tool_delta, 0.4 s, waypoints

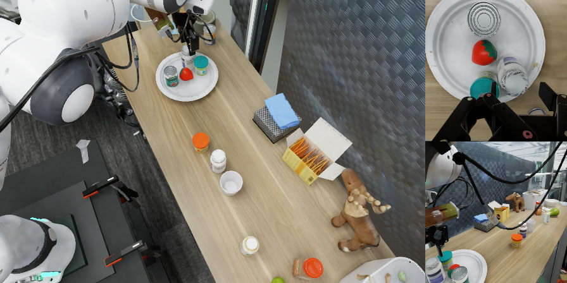R -83 724 714, 1 100 0, -45 0 89, 65. Camera 813, 0 90 44, 100 0 0

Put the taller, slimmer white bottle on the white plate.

R521416456501501501499
